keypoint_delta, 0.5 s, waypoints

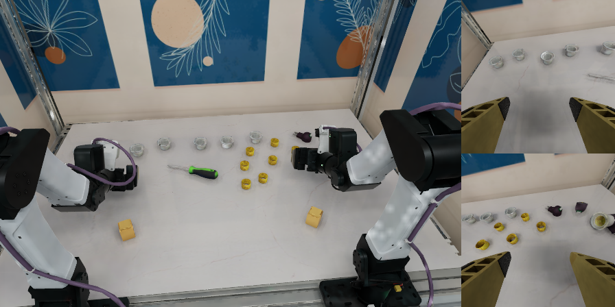R 237 593 706, -17 47 87, 98 13 13, 84. L -332 602 649, -9 49 87, 99 9 5, 90. Camera 676, 0 64 77, 100 0 0

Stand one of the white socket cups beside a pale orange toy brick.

R444469569512565444449548461 L437467575492544461527552471
